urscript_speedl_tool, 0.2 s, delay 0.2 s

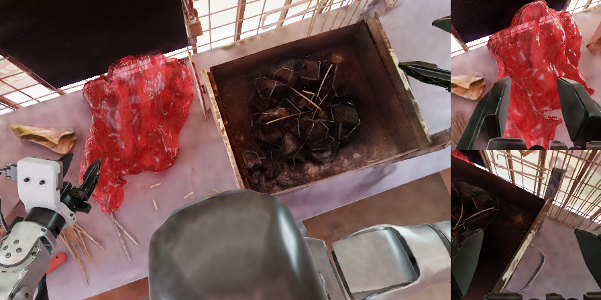R 283 452 236, -61 60 51, 66 4 75, 82. L -228 542 82, 17 55 82, 98 -3 -18, 41. Camera 691, 0 98 18, 100 0 0

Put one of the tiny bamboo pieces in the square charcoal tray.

speedl(in_tool([0.000, 0.000, 0.000, 0.00, 0.00, 0.00]), a=5) # right
rq_move(0) # right
speedl(in_tool([-0.087, 0.086, 0.017, 0.09, 0.15, -0.09]), a=5) # left
rq_move(129) # left
